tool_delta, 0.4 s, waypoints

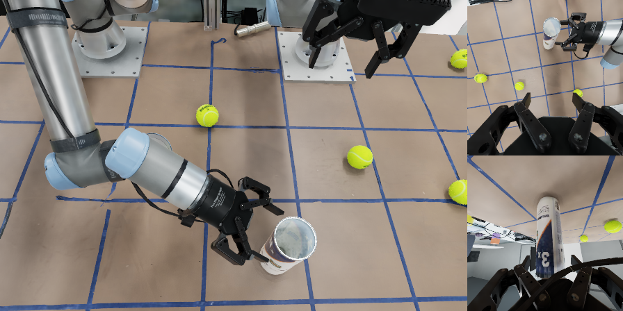R 109 526 128, 84 43 -33, 37 -1 93, 88. L 189 317 345, -5 99 -9, -99 -4 14, 88. Camera 701, 5 87 50, 100 -6 0

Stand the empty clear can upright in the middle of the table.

R483500470500500500500
